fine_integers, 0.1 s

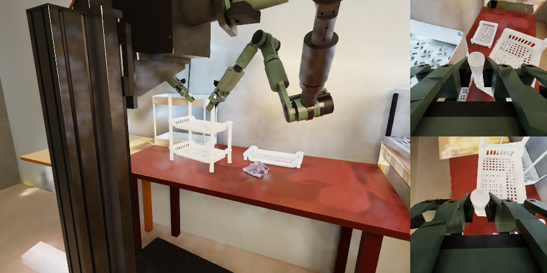R 323 29 300, 1 60 -80, 100 -2 0, 16. L 499 263 309, 31 -64 -70, -91 -42 0, 16. Camera -568 -495 429, 82 51 -24, 53 -85 1
32280,2913,30030,-18759,-18345,-6162,1641,49908,26346,30854,21681,-13795,9117,1639

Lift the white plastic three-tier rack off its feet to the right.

32361,3823,30229,-18751,-18255,-6130,0,50012,27250,30928,21758,-13783,9106,0
